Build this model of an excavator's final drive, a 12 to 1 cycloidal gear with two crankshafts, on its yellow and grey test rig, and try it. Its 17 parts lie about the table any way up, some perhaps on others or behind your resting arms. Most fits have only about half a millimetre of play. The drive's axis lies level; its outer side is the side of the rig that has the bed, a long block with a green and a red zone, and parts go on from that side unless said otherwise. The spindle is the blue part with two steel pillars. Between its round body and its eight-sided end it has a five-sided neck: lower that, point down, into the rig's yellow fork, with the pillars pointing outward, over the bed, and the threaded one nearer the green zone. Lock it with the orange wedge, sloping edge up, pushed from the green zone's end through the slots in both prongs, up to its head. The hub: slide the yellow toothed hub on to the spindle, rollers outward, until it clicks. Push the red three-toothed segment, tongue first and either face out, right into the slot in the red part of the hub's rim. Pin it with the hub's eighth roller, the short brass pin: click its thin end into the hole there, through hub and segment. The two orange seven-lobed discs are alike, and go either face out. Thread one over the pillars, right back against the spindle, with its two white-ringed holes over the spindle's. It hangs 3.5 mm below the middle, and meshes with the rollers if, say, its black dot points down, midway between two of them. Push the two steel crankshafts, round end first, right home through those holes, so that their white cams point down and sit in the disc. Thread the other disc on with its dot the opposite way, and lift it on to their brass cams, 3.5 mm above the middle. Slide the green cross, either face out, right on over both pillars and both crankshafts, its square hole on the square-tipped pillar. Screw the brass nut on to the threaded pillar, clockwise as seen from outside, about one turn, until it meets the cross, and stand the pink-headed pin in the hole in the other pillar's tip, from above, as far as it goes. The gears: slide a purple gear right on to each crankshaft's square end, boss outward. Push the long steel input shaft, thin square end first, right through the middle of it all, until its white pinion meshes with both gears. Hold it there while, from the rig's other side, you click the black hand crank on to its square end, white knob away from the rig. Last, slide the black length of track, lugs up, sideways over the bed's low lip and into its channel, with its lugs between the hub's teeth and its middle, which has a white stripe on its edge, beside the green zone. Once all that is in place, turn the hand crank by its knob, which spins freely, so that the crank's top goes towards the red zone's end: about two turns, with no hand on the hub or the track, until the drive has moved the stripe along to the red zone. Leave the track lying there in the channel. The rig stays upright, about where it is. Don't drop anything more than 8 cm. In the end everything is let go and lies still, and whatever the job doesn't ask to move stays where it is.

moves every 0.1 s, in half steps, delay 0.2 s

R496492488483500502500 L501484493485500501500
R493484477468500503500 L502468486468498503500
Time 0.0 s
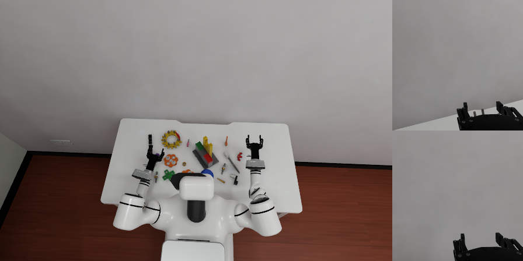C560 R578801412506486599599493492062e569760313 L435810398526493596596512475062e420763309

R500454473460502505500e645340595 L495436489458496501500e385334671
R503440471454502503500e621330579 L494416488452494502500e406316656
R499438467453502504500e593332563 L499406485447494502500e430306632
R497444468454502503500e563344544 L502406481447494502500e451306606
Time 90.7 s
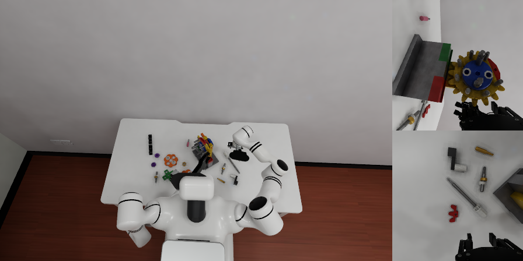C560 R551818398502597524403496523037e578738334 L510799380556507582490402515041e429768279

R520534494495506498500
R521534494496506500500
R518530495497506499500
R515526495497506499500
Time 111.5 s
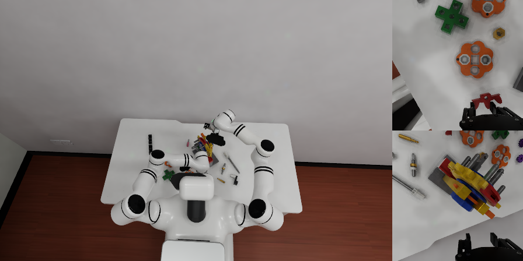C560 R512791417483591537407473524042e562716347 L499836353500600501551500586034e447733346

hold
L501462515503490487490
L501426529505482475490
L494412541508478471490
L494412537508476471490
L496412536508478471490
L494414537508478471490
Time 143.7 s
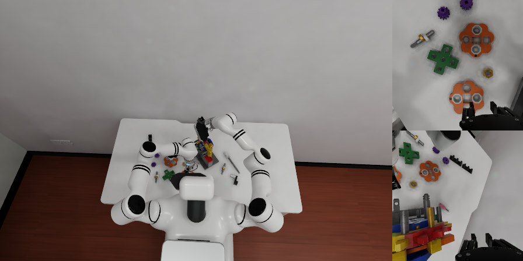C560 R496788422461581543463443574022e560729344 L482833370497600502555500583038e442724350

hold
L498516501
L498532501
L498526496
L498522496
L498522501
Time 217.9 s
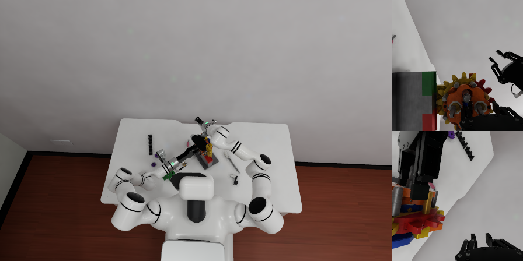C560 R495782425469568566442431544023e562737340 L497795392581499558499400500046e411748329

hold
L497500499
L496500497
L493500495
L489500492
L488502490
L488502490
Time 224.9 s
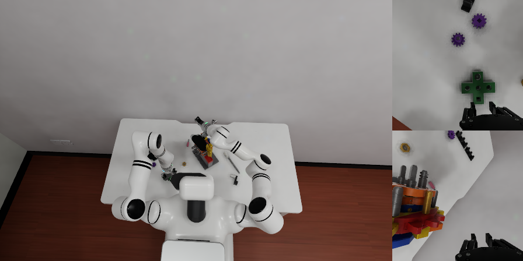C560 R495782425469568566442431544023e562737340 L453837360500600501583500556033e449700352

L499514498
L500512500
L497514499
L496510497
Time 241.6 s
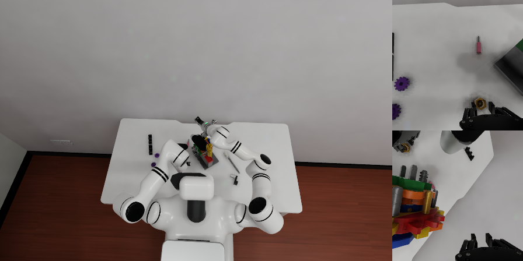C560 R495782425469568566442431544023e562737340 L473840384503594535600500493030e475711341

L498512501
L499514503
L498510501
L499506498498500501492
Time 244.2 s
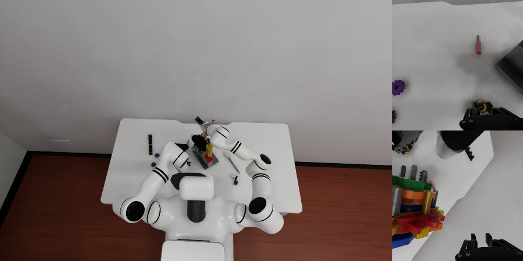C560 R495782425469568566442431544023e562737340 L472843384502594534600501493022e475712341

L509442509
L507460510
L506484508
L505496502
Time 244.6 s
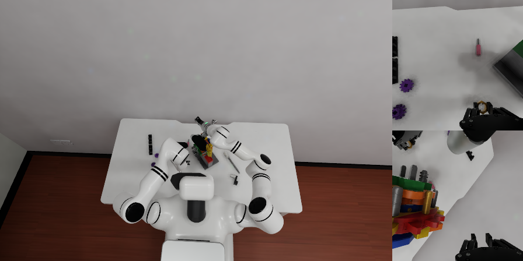C560 R495782425469568566442431544023e562737340 L472835385502594534600501493022e475706341

L505498502
L506498504
L506498504
L505498502
hold
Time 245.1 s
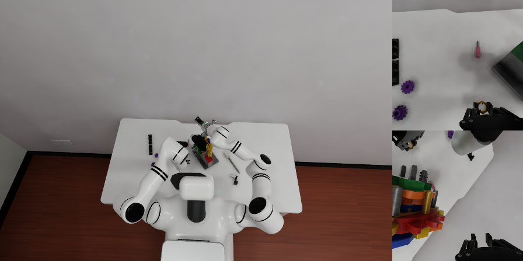C560 R495782425469568566442431544023e562737340 L472835385502594534600500493022e475705341

hold
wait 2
L501494502496488488490
L503488501494476479490
L497486504492470475490
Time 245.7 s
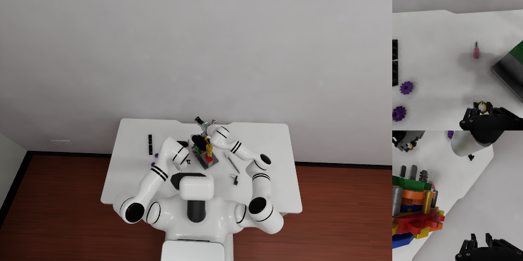C560 R495782425469568566442431544023e562737340 L474834384505594534600497495022e472704343

L499486503492470475490
L498486505492470475490
L500486504494472474490
L497486504494470474490
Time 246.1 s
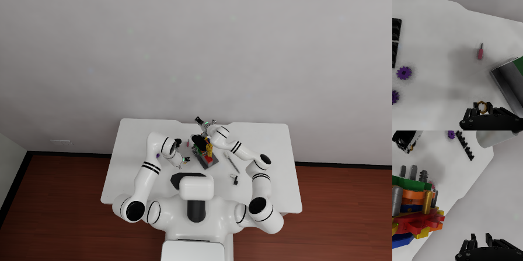C560 R495782425469568566442431544023e562737340 L474832385514594530597482513022e461701348

L496488502492470475490
L497488504492470475490
L495488503492470475490
L496488502492470475490
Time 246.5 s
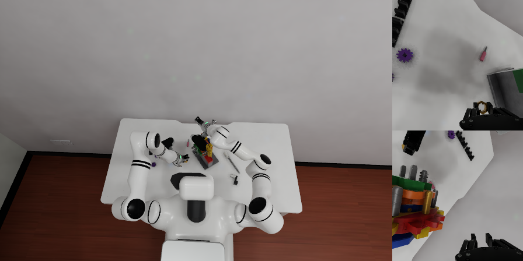C560 R495782425469568566442431544023e562737340 L475828385527592529586464536022e443700352

L495488503492470475490
L496488502492472475490
L495488503489472474490
L496488502489472474490
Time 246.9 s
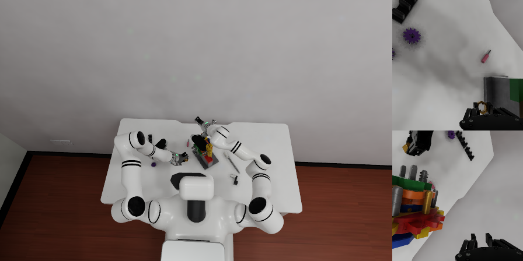C560 R495782425469568566442431544023e562737340 L476825386537587531569452554022e428703352

L492490502488472477490e439520482
L496490500486474478490e442522478
L496490500488478477490
L494490501485472476490
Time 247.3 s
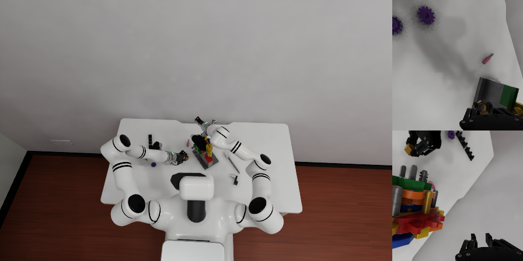C560 R495782425469568566442431544023e562737340 L477823386546583532550446568022e415707349

L490494498484474477490e444534466
L496490502484476477490
L494492501481472476490
L497490499481476476490
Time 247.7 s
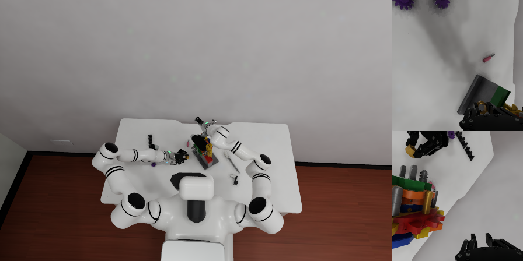C560 R495782425469568566442431544023e562737340 L478819387556576532525447581022e402715341

L496490497481478476490e460548453
L495492498479478477490e467550452
L495496496482482478490
L500494496478480475490
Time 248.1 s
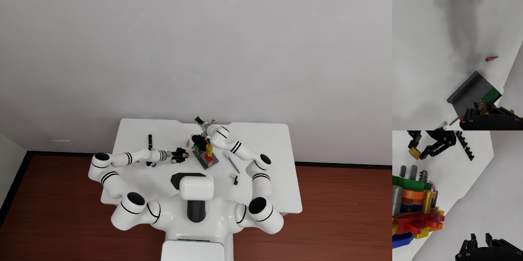C560 R495782425469568566442431544023e562737340 L478816388563570533502456590022e395722334

L502492495477480476490
L503490496477482476490
L504490498477482473490
L503492496476482474490
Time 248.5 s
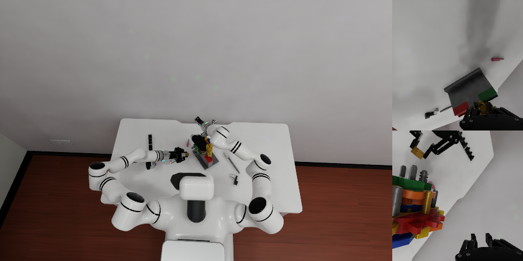C560 R495782425469568566442431544023e562737340 L478813388571563532483472594022e392730327

L504492495475484472490
L504488498475484472490
L503488496475484472490
L505488497476484474490
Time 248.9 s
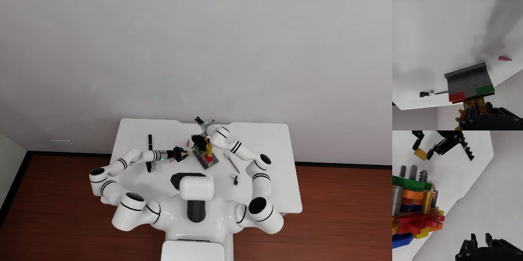C560 R495782425469568566442431544023e562737340 L479811388578554531468493594022e392735324

L506488499476484474490
L504488498475486472490
L504488498475484472490
L504488500475484472490
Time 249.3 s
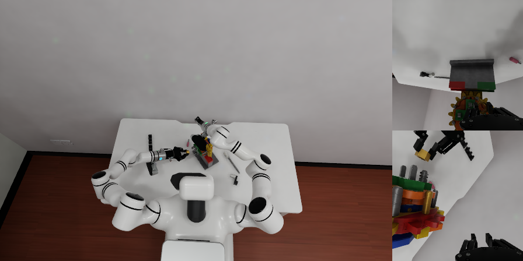C560 R495782425469568566442431544023e562737340 L479808388584544531459515590022e394740322

L506486499475486472490
L504488500476486474490
L506488499477486476490e515534477
L508492503486490485490e514530479
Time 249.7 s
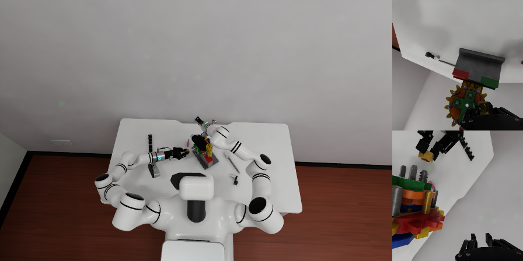C560 R495782425469568566442431544023e562737340 L480805389588533534455539580022e397744320

L513500503494496492490
L513500504495498494490
L516496505495498494490
L511496503
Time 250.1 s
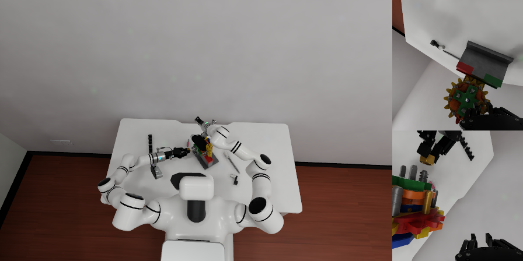C560 R495782425469568566442431544023e562737340 L482804390589529536454548574022e399748318

L503500501
L500500500
hold
hold
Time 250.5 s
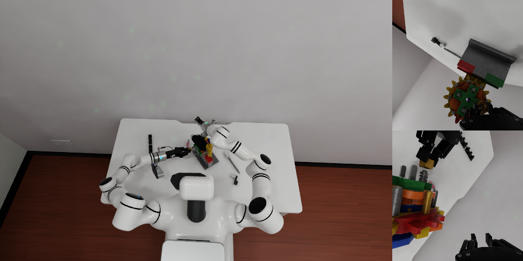C560 R495782425469568566442431544023e562737340 L483803390589528536454550574022e400748319

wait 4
L505500502
L509500504
L511500508
L511502508
L511502508
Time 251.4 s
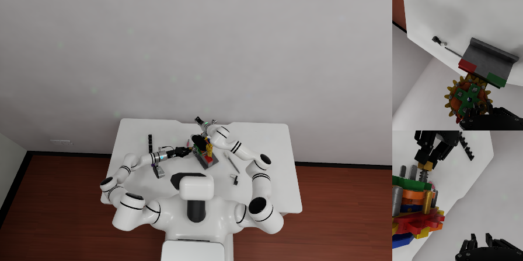C560 R495782425469568566442431544023e562737340 L485803391589528536455551574022e401749319

L513502507
L509500504
hold
hold
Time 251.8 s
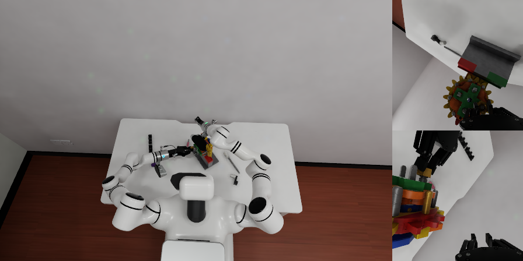C560 R495782425469568566442431544023e562737340 L487803392589528536455550573022e402749320

hold
hold
L504500503499500503490
hold
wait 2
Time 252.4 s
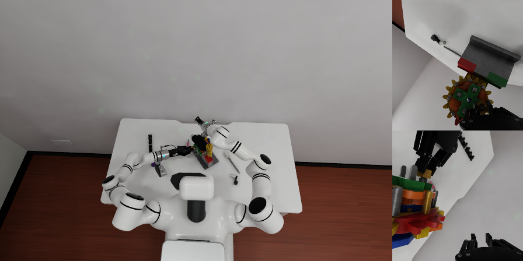C560 R495782425469568566442431544023e562737340 L487803393589529536454550573022e402748321

hold
L503500501510502506490
L503500501520502512490
L503500501524500517490
L503500501527498518490
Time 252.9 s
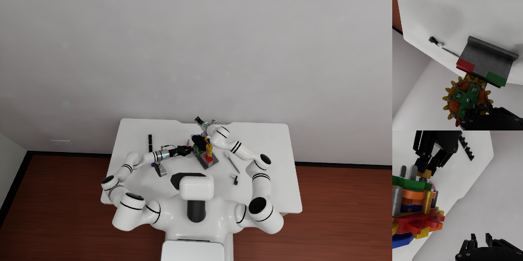C560 R495782425469568566442431544023e562737340 L487803393588531537453543577022e401748319

L500500500529498517490
L500500500530500519490
L502500499530500519490
L501500502532500519490
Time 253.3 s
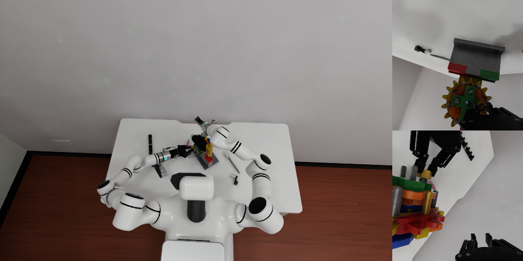C560 R495782425469568566442431544023e562737340 L487803393583533544448519583022e398749314

L502500499530498519490
L502500499529498517490
L502500499530500519490e512526462
L502500499530500519490
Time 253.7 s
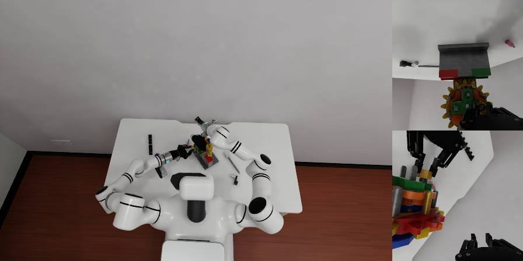C560 R495782425469568566442431544023e562737340 L487803393579534551447495585022e397751309

L502500499531498518490
L502500499529498517490
L502500499529498517490
L502500499531500518490
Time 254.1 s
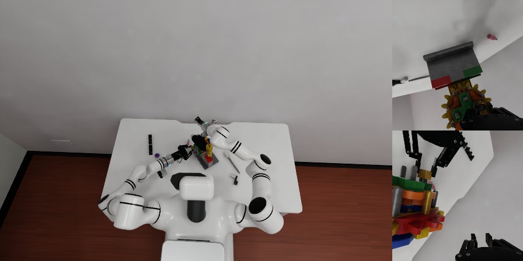C560 R495782425469568566442431544023e562737340 L487803393573532560450466580022e401757300

L502500499529500517490
L502500499529498517490
L502500499529498517490
L502500499529498517490
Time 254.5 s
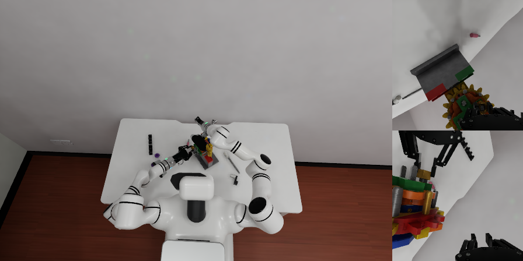C560 R495782425469568566442431544023e562737340 L487803394569527567457441569022e408762292

L502500499529498517490
L502500499528498515490
L502500499528500515490
L502500499528498515490
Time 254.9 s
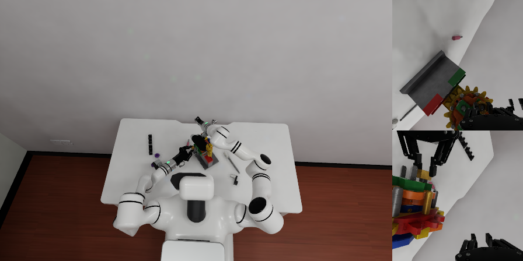C560 R495782425469568566442431544023e562737340 L487803394566521573467421552022e418766285

L502500499529498517490
L502500499528498515490e531506495
L502500499528500515490e523504502
L500500500528500515490
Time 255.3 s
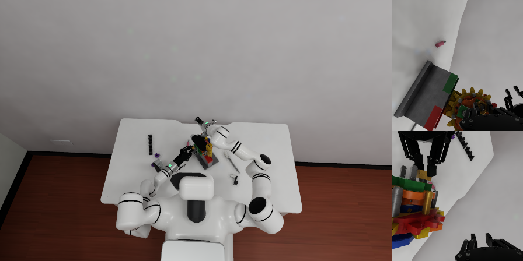C560 R495782425469568566442431544023e562737340 L487803394563513577479408532022e428768283

L501500502529498517490
L503500501528498515490
L502500499525500514490
L502500499525500514490
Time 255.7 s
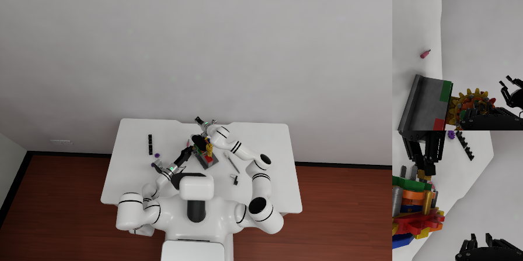C560 R495782425469568566442431544023e562737340 L487803394562505579491401513022e431769284

L500500500525500514490
L501500502522500511490
L501500502519500511490
L502500499516500510490
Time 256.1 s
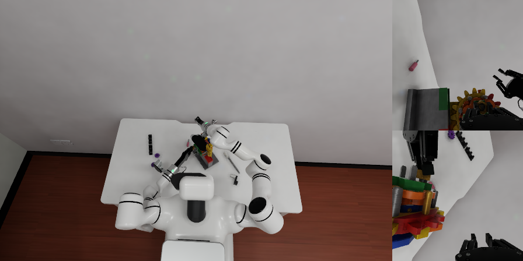C560 R495782425469568566442431544023e562737340 L487803394561496579504400492022e431769290

L500500500509500504490
hold
hold
hold
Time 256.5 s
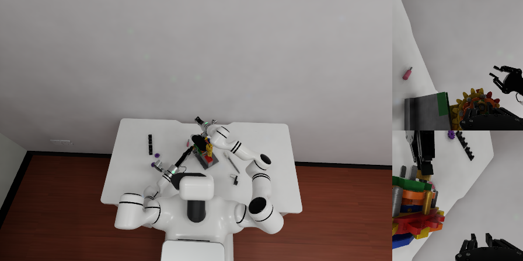C560 R495782425469568566442431544023e562737340 L487803394562493578507401485022e431769293

hold
L500500500501500502516
L500500500500500500516
L500500500500500500514
hold
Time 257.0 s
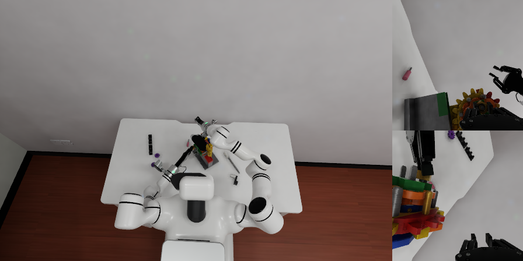C560 R495782425469568566442431544023e562737340 L487802394562492578508402484034e431769293

hold
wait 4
L500500500488500495500
L502502499478500487500
L498504496474500484500
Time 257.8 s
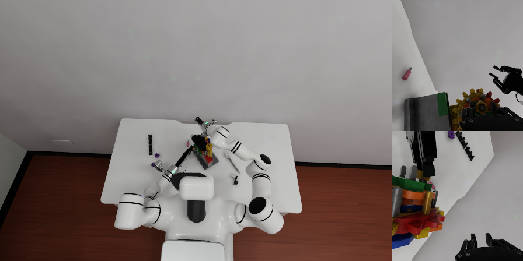C560 R495782425469568566442431544023e562737340 L487802394562494579505401488037e430769292

L496506497471500483500
L496504497470502486500e456492484
L498504496470502486500e450490490
L495504498469500484500
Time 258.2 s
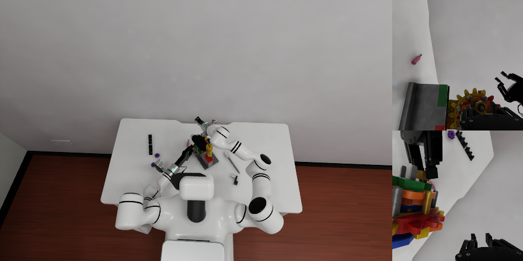C560 R495782425469568566442431544023e562737340 L488802394562501579493400506037e427769288

L496504497469500484500
L496504497471502483500
L498504496471502483500
L499502498471502483500
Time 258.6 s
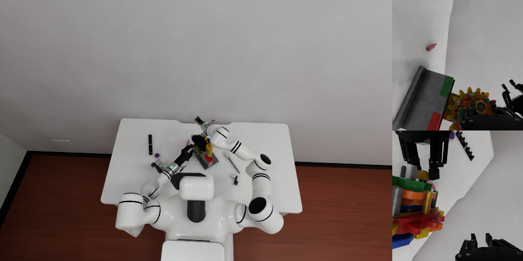C560 R495782425469568566442431544023e562737340 L487803394563511577478408531037e417766287

L501500497471502483500
L499502498470502486500
L502500499470502486500e468484521
L500500500471502483500e472484523
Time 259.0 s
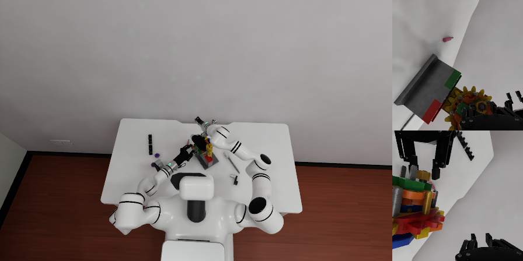C560 R495782425469568566442431544023e562737340 L488803394565519573466421551037e409763291

L498500501475502486500
L499502498472502485500
L499500498471502483500
L497502499471502483500
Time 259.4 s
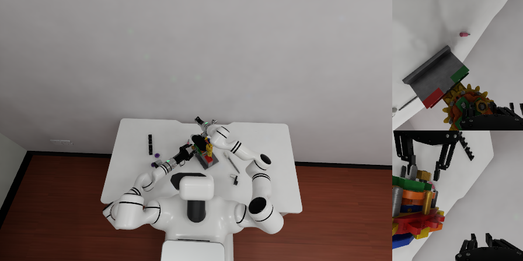C560 R495782425469568566442431544023e562737340 L488803394569526568457439567037e403759297

L498502501472502485500
L498502501471502483500e485480528
L500500500471502483500e489484523
L497502499476504488500
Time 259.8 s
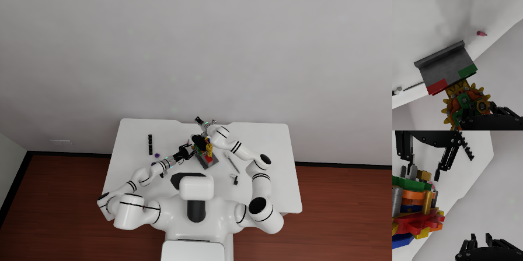C560 R495782425469568566442431544023e562737340 L488803394573530561449465579037e398753305

L497500499474502484500
L497502499471502483500
L500502500471502483500
L498502501471502483500e504492521
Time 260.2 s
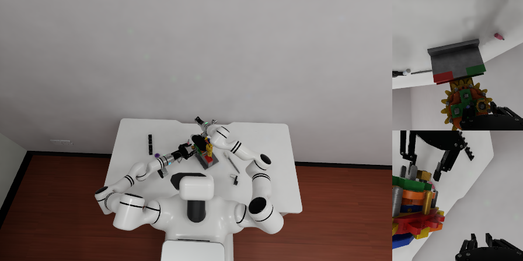C560 R495782425469568566442431544023e562737340 L488803393578532554447488584037e396750310

L497502499471502483500e507498514
L500502500474502484500
L503498501471502483500
L504500498470502481500
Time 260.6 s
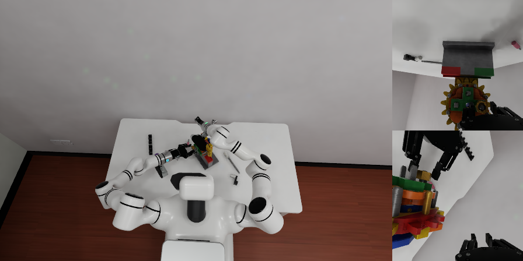C560 R495782425469568566442431544023e562737340 L487803394582533546447513584037e397748315

L499500498470502481500e519506515
L501502497484500490500e513510504
hold
hold
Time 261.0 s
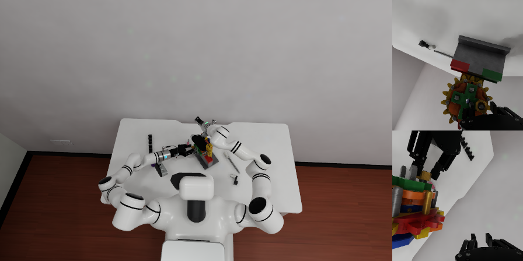C560 R495782425469568566442431544023e562737340 L488803394586531540450534580037e399747319

L497504499
hold
hold
hold
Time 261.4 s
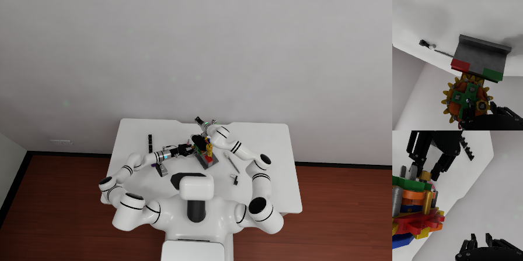C560 R495782425469568566442431544023e562737340 L488803394586531540450534580037e399747319

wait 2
L499500498
L499500498500502500463
L500500500500502500463
L501500502500500500477
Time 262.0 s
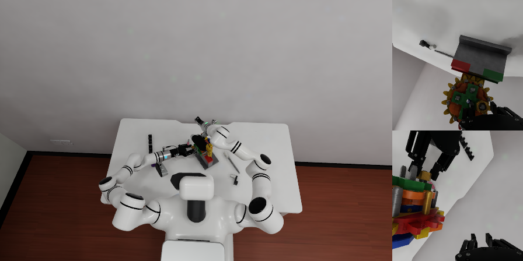C560 R495782425469568566442431544023e562737340 L488803393586531540451535580024e399747319

L502498499500500500479
L500498500500500500479
L500498500500500500479
hold
